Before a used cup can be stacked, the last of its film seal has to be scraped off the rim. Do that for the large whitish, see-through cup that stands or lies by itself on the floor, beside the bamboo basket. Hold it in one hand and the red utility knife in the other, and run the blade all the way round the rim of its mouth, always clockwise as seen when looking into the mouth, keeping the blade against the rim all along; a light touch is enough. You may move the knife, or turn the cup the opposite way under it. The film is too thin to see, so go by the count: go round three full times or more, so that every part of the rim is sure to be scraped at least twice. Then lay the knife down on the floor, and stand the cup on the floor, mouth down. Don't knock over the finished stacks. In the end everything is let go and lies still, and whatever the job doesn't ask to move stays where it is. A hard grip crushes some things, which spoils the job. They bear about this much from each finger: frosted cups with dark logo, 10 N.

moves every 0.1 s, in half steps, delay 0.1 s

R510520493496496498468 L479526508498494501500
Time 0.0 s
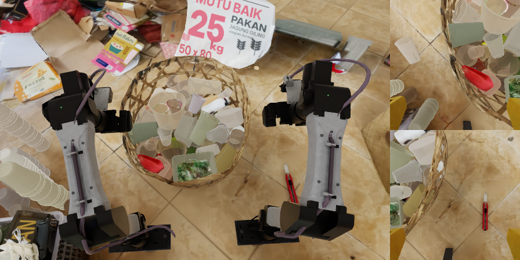C557 R563652357497588547600500506094 L429652352497588547600500506094

R518538487493494497468 L457552515494490502500
R538566481488494496484 L430576525497482502500
R549576480486496498500 L413586532499478506500
R560594475481498497500 L404598533502474503500
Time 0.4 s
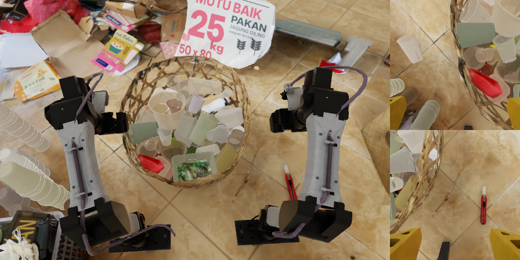C557 R567661355498592539600500506063 L422661356493588547599501513094

R566608476477498494500 L404602531503472500500
R567612473478496496500 L407602528504474499500
R567612470478496496500 L410600529506476498500
R567614467478496496500 L413600529508476497500
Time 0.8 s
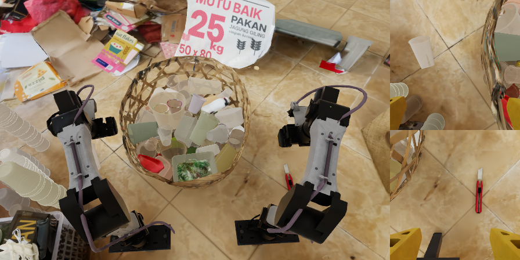C557 R576677351499596528600500505063 L407676362485586549597502525094

R566614466479496498500 L416602527508478497500
R562616464479496498500 L420602525510478498500
R561616462480496499500 L421602523510480498500
R557616463482496498500 L424604521512480496500
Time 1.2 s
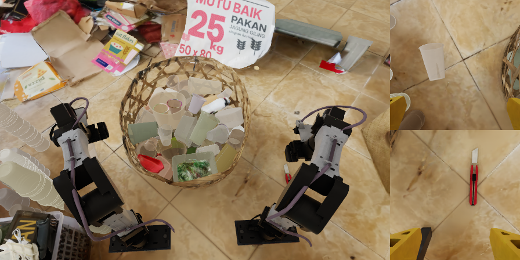C557 R588700345499599516600500504063 L390694369475581552592503538094

R554616465483496500500 L428606519512482496500
R546618465484496501500 L432610518514482495500
R544618465484496501500 L434612517514484495500
R536620468487498502500 L437612518514484495500
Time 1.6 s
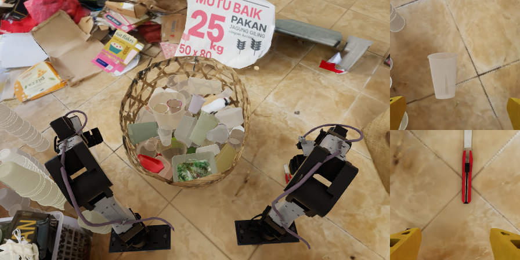C557 R597720340499600508600501504063 L376712373467576556588503547094

R530620469488498501500 L438610516515486497500
R523612477491498501500 L443608520516488499500
R516602481494500502500 L446606521516490501500
R511584492 L465604512512494499500
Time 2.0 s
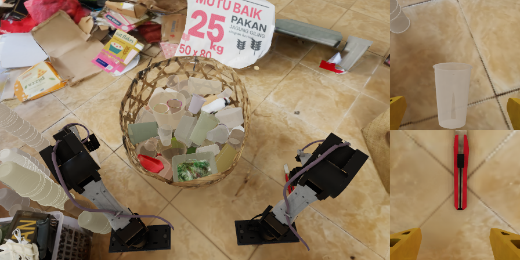C557 R601740337498600504600501504063 L365729377460569560584502554094

R507572495 L477594509506496498500
R504554499500502500500 L487568506
R506542501 L491550509
R502524499 L488520511506498501500
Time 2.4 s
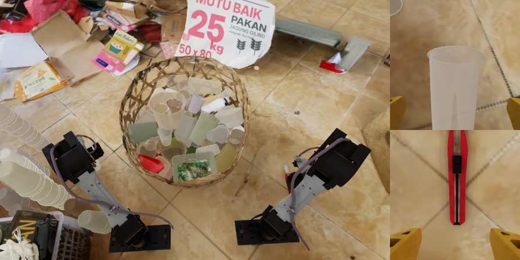C557 R603751337499600504600501504063 L364746377459569560583501555094

R503514498 L488504511
R503506498 L485492513506500501500
R504506499 L485490513506498501500
R504506499 L485490513506498501500
